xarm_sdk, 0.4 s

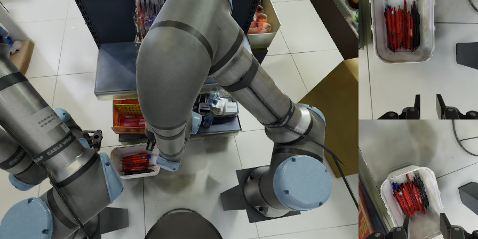R 275 67 351, -18 23 -96, -92 31 24, 43. L 262 336 348, -18 1 -98, -98 4 18, 24. Camera -21 -15 1250, 41 -6 -91, -15 -99 0
right.set_servo_cartesian([274.6, 67.4, 351.0, 165.9, 8.9, -110.6])
right.set_gripper_position(417)
left.set_servo_cartesian([262.1, 336.4, 347.9, 169.8, 0.1, -92.6])
left.set_gripper_position(232)

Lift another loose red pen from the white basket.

right.set_servo_cartesian([277.5, -52.2, 477.0, 153.8, 13.9, -129.7])
right.set_gripper_position(423)
left.set_servo_cartesian([277.7, 258.7, 229.3, 166.0, 0.3, -93.4])
left.set_gripper_position(236)
